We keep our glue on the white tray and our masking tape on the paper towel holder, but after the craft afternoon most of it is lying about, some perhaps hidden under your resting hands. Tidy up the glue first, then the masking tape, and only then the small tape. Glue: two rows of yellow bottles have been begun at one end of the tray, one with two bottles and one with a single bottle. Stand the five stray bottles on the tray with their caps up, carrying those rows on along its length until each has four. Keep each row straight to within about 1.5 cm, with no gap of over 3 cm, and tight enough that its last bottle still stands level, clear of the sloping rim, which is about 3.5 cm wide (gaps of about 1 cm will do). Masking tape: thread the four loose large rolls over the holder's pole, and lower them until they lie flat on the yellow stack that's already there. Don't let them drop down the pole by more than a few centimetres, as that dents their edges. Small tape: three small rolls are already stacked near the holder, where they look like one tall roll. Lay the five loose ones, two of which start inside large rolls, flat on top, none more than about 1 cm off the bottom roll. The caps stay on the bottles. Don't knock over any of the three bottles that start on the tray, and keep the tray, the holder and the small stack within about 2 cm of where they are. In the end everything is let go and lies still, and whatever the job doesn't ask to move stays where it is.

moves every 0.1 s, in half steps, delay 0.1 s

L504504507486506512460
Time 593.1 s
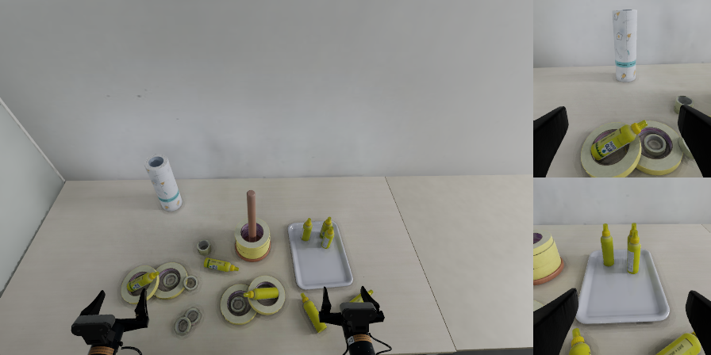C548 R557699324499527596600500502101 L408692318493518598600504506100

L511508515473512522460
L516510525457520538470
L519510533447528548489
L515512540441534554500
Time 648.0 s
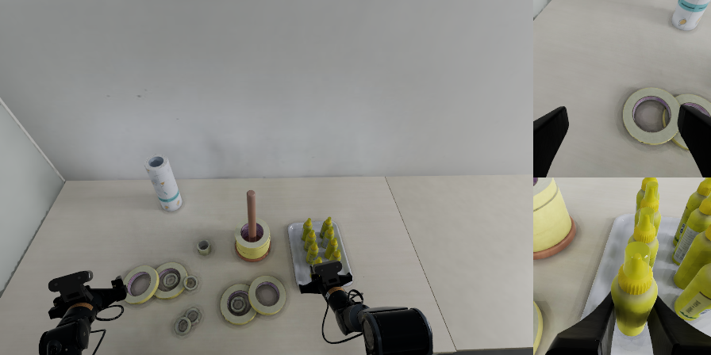C548 R544721350479552583597500524027 L390691322471566569593503535099

R502480515507502501490
R503486510
R502494503
hold
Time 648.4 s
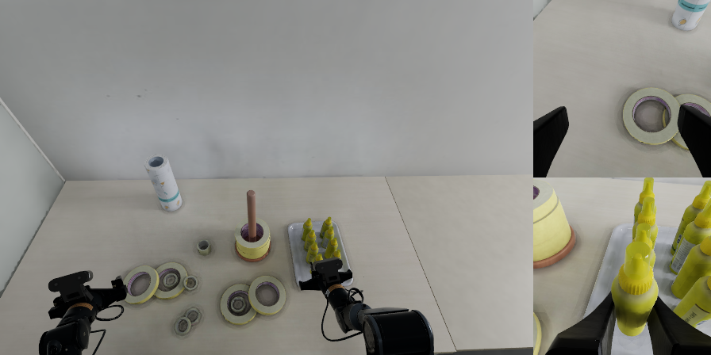C548 R544718352480549585597500523027 L390691322471566569593503535099

hold
hold
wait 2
R498510505500502500490
R495516512500506500490
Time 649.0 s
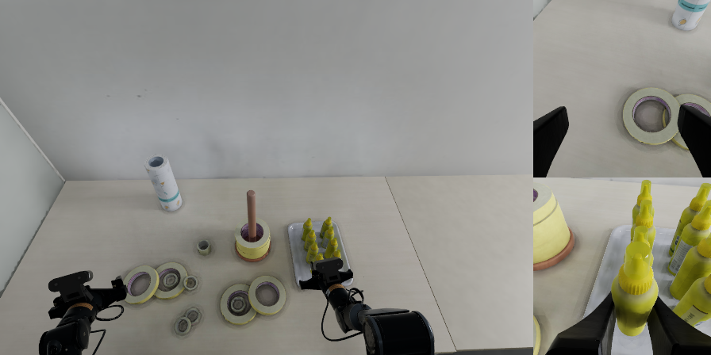C548 R545718352481549585598500522027 L390691322471566569593503535099

R495522516503508501490
R495520516504510500490
R498520513504506500490
R499520510
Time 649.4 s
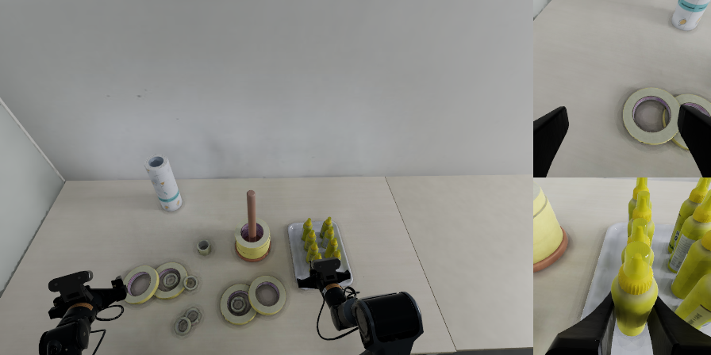C548 R544722354485549586599501517027 L390691322471566569593503535099

R498518505
R497516504
R497512502
R497512502
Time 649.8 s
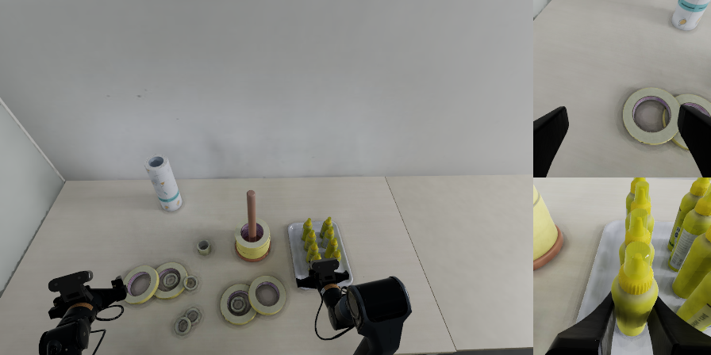C548 R544724355485548586599500517027 L390691322471566569593503535099

R498508501
R498506501
R497504499
R497504499
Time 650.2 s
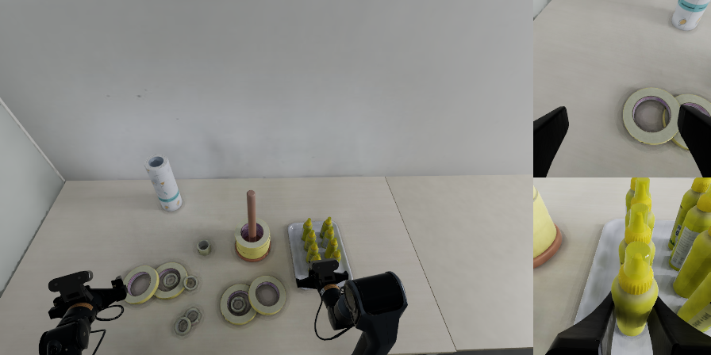C548 R544725355485548587599500517027 L390691322471566569593503535099

R497502499
R497504499
R497504499499498498529
R497502499497500499529
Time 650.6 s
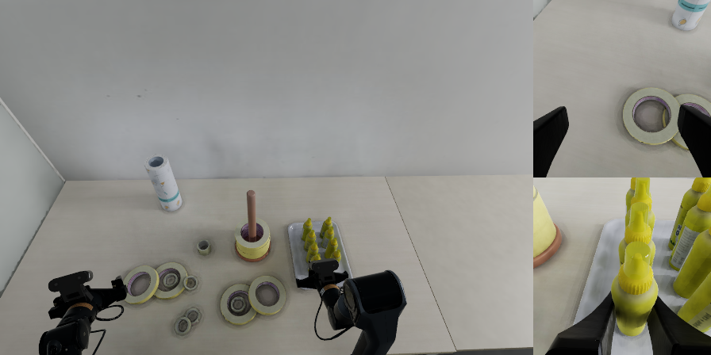C548 R544725355485548587599500517032 L390691322471566569593503535099

R499502498498500501523
hold
R501502497
R501502497
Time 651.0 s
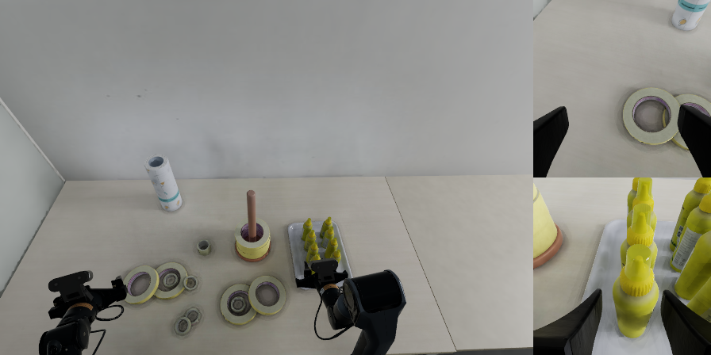C548 R544725355485548587598500517054 L390691322471566569593503535099

R501502497
hold
hold
hold
R500494488496500497500
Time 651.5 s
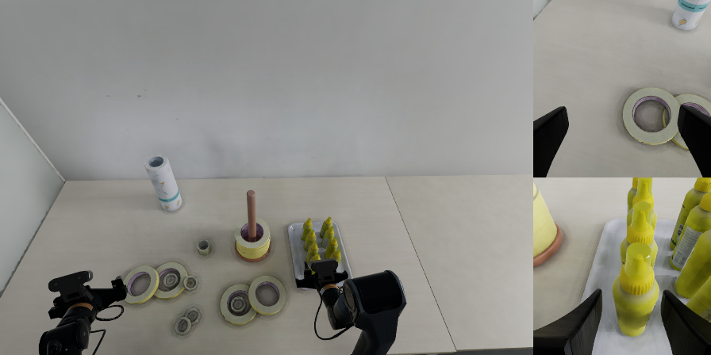C548 R544725355485548586598500517054 L390691322471566569593503535099

R503488480492500498500
R507482467487500498500
R509480454482500496500
R506476442479498496481
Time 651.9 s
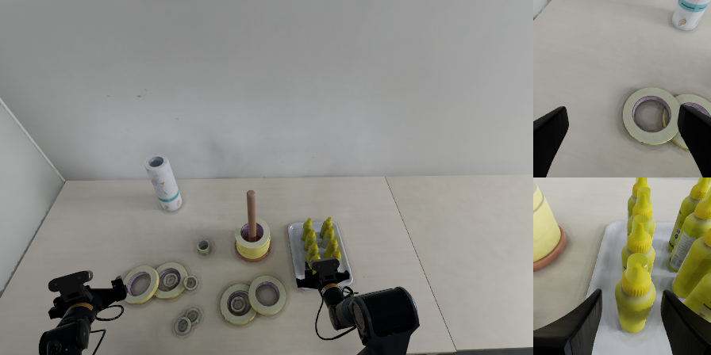C548 R544721352485551585598500517054 L390691322471566569593503535099

R506472433477498497481
R460476419479480500490
R414482408482464505500
R371488412485448511500
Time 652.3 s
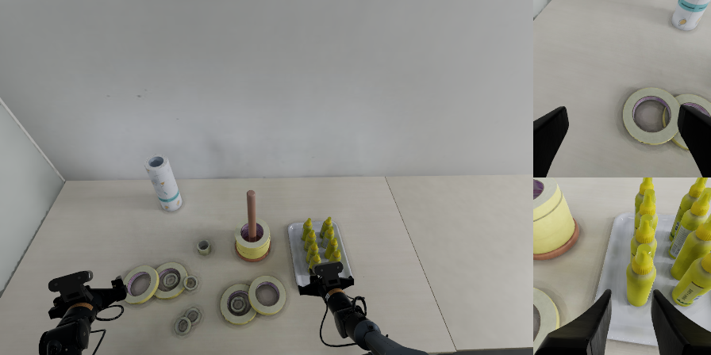C548 R539714341477557579596502526036 L390691322471566569593503535099

R352492420487440514500
R344494429488442516500
R340488438493442516500
R354500448494450510500
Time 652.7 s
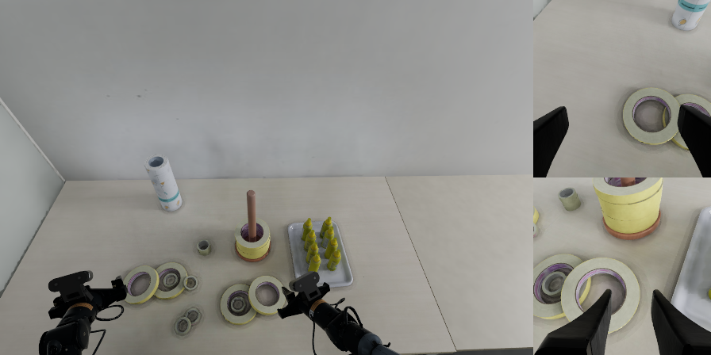C548 R514713328449559562582512557036 L390691322471566569593503535099

R371512458493458508500
R414532473492474502500
R449544487490486499500
R477534497494494497500
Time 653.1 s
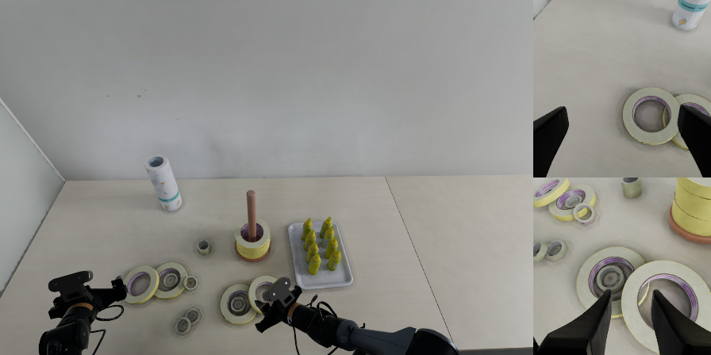C548 R498718322438563548570516570036 L390691322471566569593503535099

R487516501
R489502501
R490498503
R492498502
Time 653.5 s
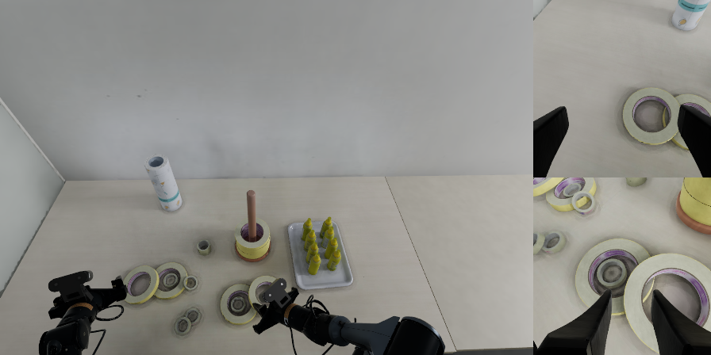C548 R498721322439564547570516570036 L390691322471566569593503535099

R492498502
R494498501
R497498502
hold
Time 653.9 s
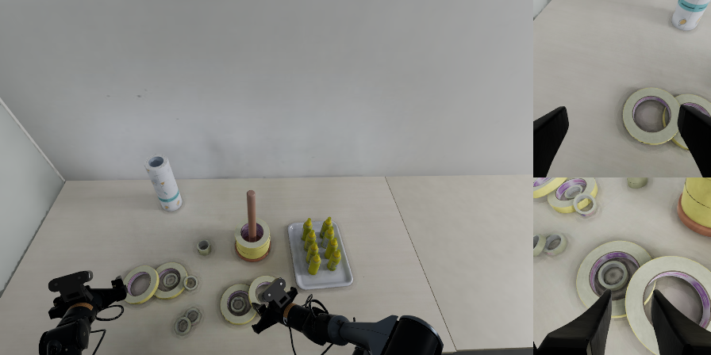C548 R497720322438564547570516570036 L390691322471566569593503535099

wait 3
R495512507500506500500
R492522514498510501500
R489532522498516501500
R489534525499518503500
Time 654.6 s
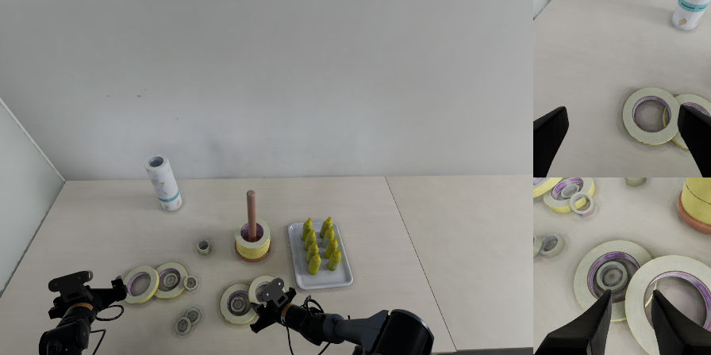C548 R496724324440564548572517567036 L390691322471566569593503535099

R489534518501512502500
R492530511501508502500
R494524506
R495520503
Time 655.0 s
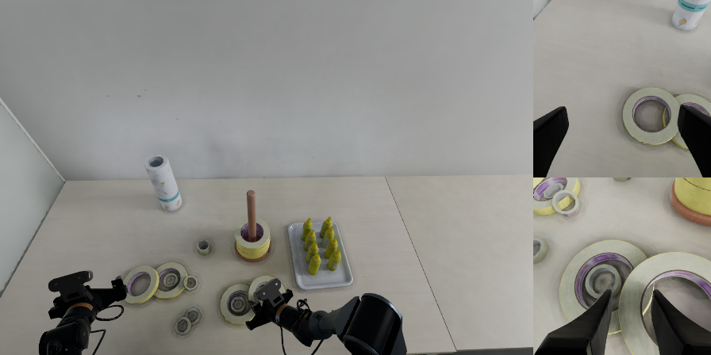C548 R494729326442564551576518563036 L390691322471566569593503535099

R498512501
R501504502
R501500502
R503502501
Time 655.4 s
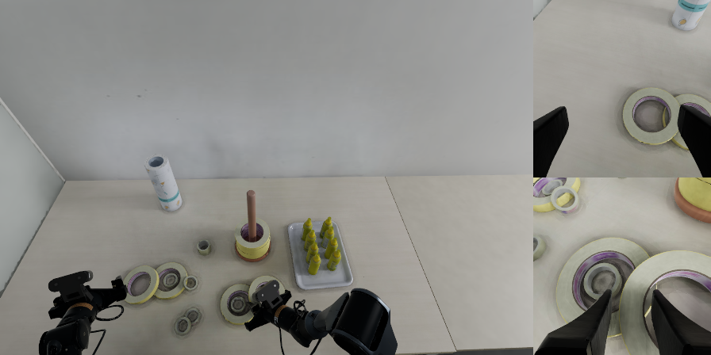C548 R493731326442564551575517564036 L390691322471566569593503535099

R503502501499502498464
R503502501499502498464
R503502501497502499477
R503504498497502499477
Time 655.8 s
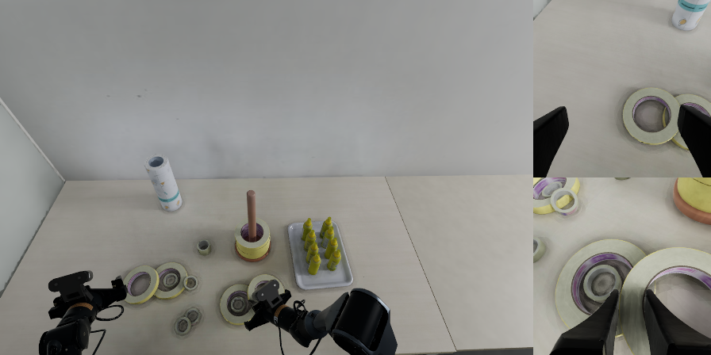C548 R493730326442563551576518563024 L390691322471566569593503535099

R503502498497502499477
R503502498
R503502498
R503502498
R503502498
R503502498
R503502498
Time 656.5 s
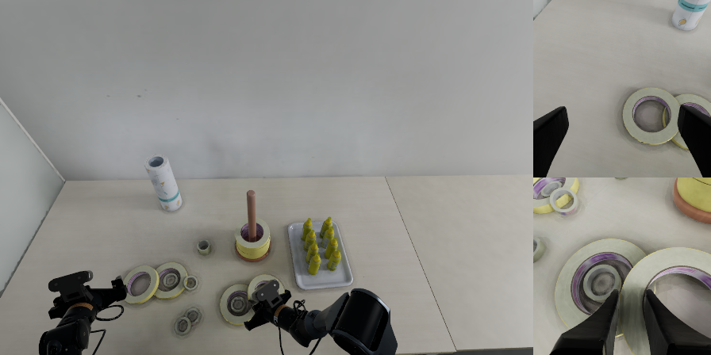C548 R493730326442564551576518563024 L390691322471566569593503535099

hold
R502488499
R502472499
R501442502
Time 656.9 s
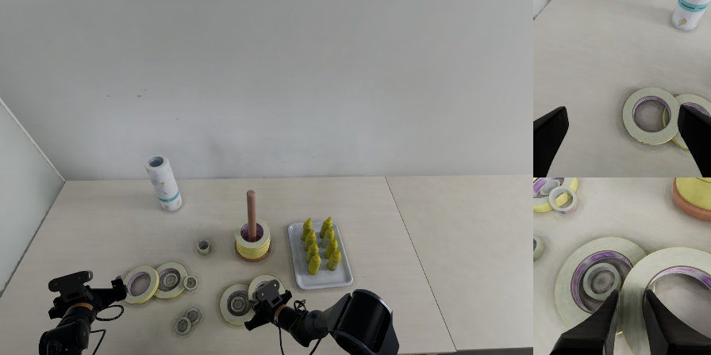C548 R495730325444566550577518561024 L390691322471566569593503535099

R497414506505496502490
R492374518511492503490
R495346528514492504490
R500330532515492503490
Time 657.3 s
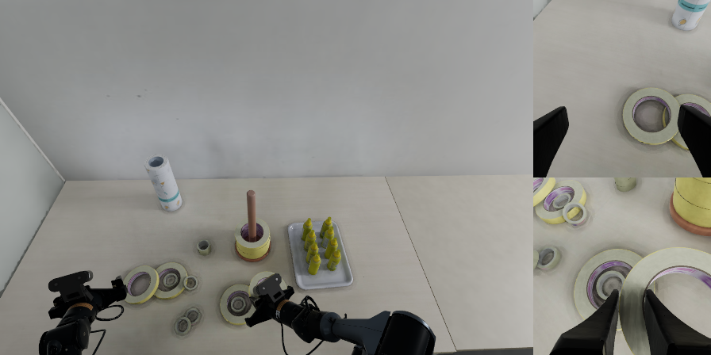C548 R494714326442565550576519562024 L390691322471566569593503535099

R502324533517492502490
R505324534518496499490
R506324536520498495490
R507324537519500494490
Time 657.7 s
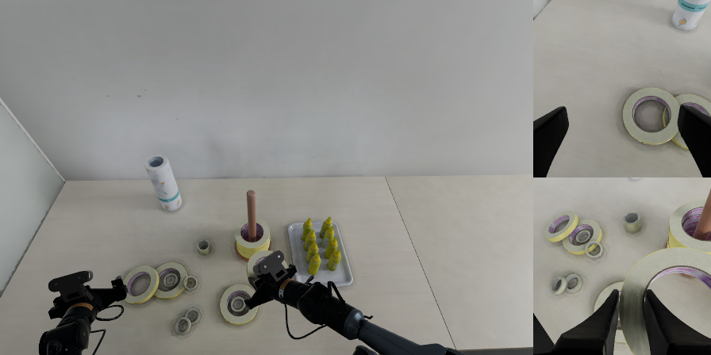C548 R494687331440562551574517566024 L390691322471566569593503535099

R506324540519502494490
R503334546519504494490
R499346551518504492490
R491376562516506491490
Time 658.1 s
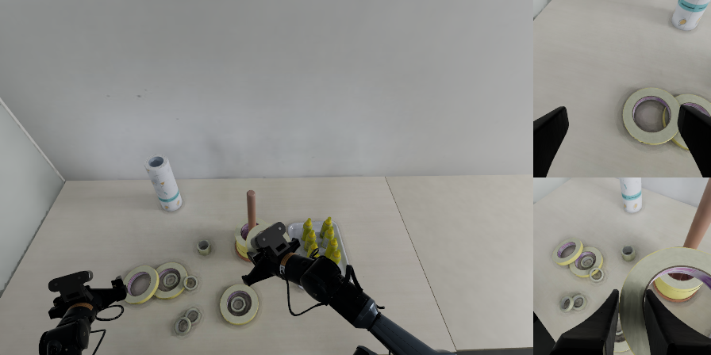C548 R493660337443560556575510566024 L390691322471566569593503535099

R484400571513506490490
R477424582510506490490
R473438591509504491490
R470452597509504491490
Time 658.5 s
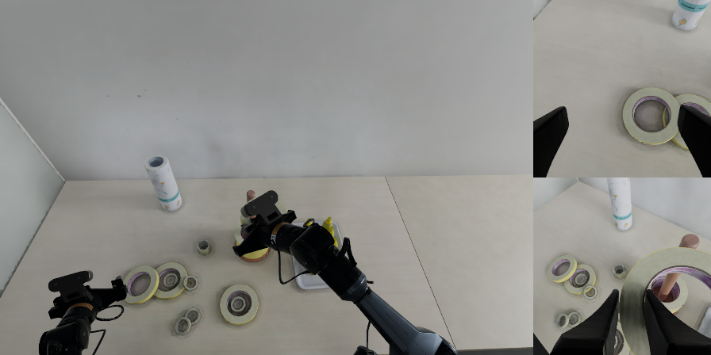C548 R489647348448562559577505563024 L390691322471566569593503535099

R466462599507502492490
R464478596505502493490
R463490594503502494490
R473512570501500493490
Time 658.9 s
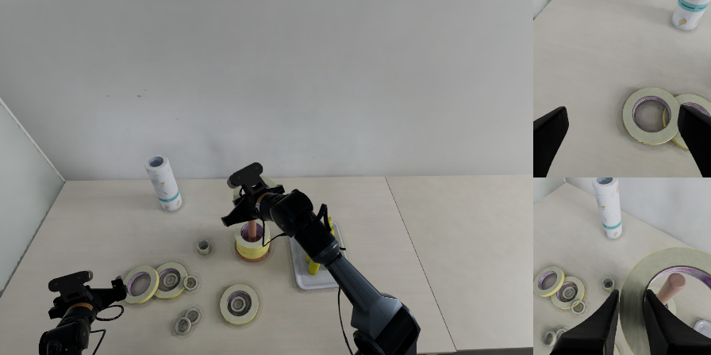C548 R483645363452565559579502562024 L390691322471566569593503535099

R481530552499500494490
R492520530
R496500518506498499490
R501486513510498501490
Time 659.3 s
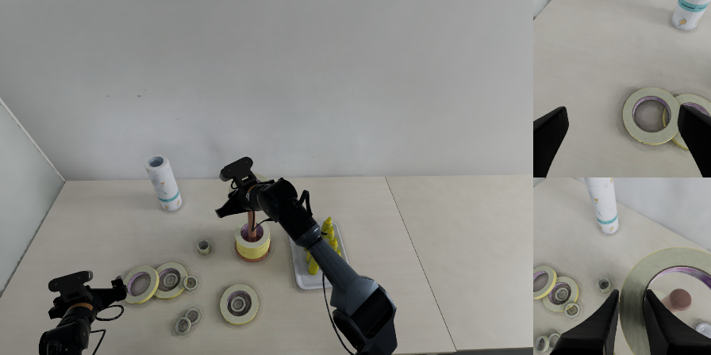C548 R481651367455569556579502561024 L390691322471566569593503535099

R501482513510498501490
R501482513510500501490
R501482513510500501490
R500484512508500502490
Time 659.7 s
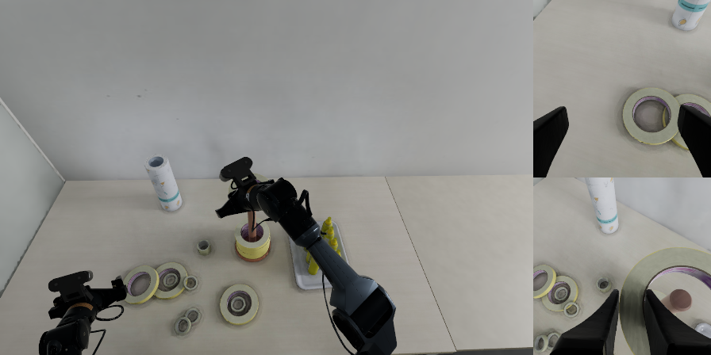C548 R481651368455569556579501562024 L390691322471566569593503535099

R500486509508500502490
R501490506
R502494503
R503496501
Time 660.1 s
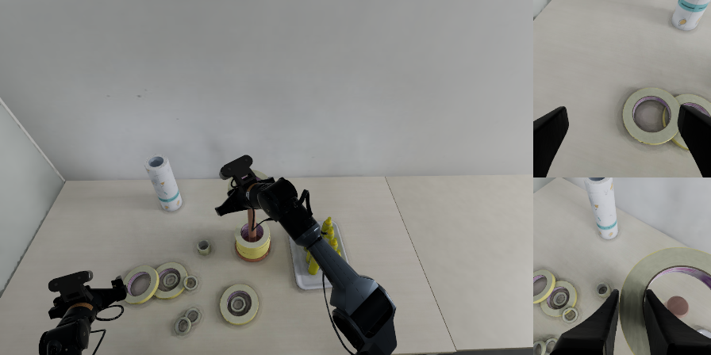C548 R480650369454567558579501562024 L390691322471566569593503535099

hold
hold
hold
hold
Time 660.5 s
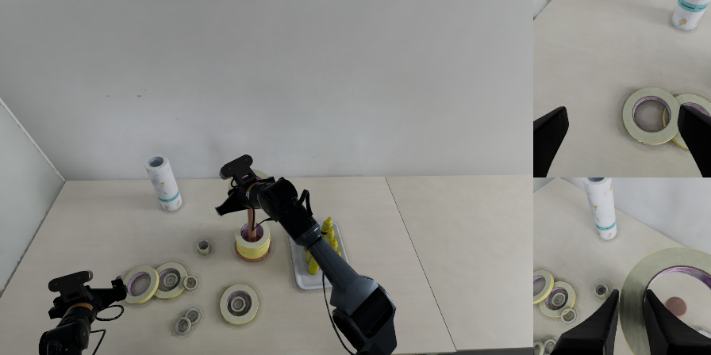C548 R480650369454567559579500562024 L390691322471566569593503535099

R503528498494500497490
R503556498489500492490
R502594499489500492490
R498622501493500495490
R497642502
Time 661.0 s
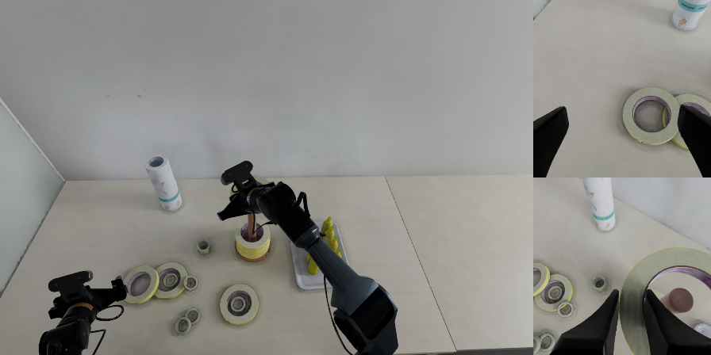C548 R482661369457571556579500561024 L390691322471566569593503535099

R495650503
R492654502
R492654502
R489642501
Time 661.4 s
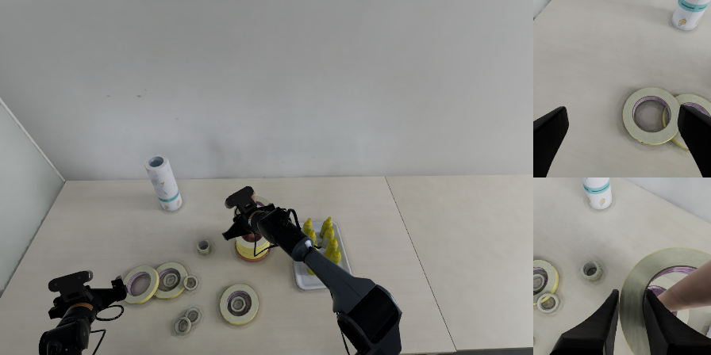C548 R482686369457571556579499561024 L390691322471566569593503535099

R490634503
R490610503
R491590505
R492566502
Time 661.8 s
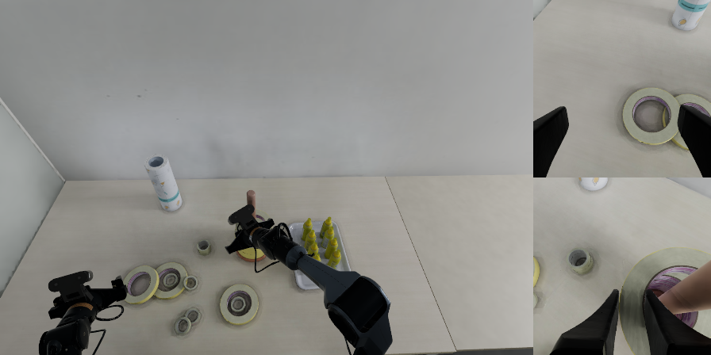C548 R482704370457570557579499561024 L390691322471566569593503535099

R493552499
R495536496
R496524493
R498520492
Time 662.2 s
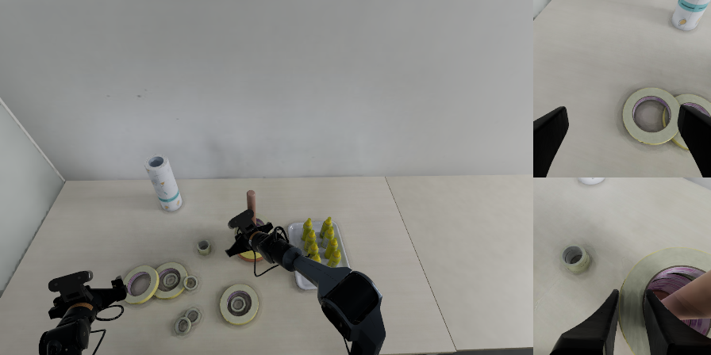C548 R482708371457569557579499561024 L390691322471566569593503535099

R498518492
R498520492496500500514
R497520490496500500512
R498516492496500500510
